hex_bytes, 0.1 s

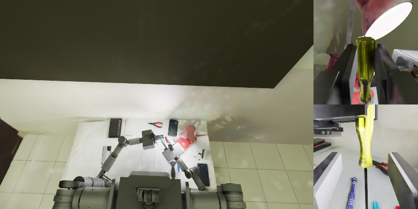R 86 1281 530, -53 7 85, 85 1 53, 36. L 65 1245 551, 98 -11 14, 11 -24 -96, 12. Camera 1435, 1 82 57, 100 -2 0

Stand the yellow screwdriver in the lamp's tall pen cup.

7FD80983A80080080092D800800800800800800FFF
